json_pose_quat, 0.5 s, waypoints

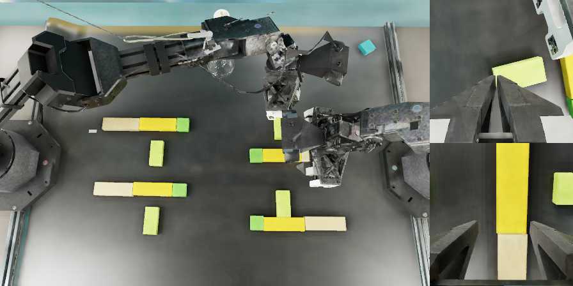R 26 -175 42, 0 31 -95, 100 2 0, 42. L 134 -153 69, -21 -37 -91, -97 22 14, 0. Camera -134 0 704, 27 1 -96, 2 -100 -1
{"right": {"position": [0.026, -0.175, 0.042], "rotation": [0.111, -0.692, -0.705, -0.110], "gripper": 0.042}, "left": {"position": [0.134, -0.153, 0.069], "rotation": [0.203, 0.622, -0.753, 0.077], "gripper": 0.000}}

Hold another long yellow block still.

{"right": {"position": [0.033, -0.174, 0.041], "rotation": [0.115, -0.694, -0.702, -0.113], "gripper": 0.044}, "left": {"position": [0.142, -0.151, 0.053], "rotation": [0.192, 0.623, -0.755, 0.070]}}
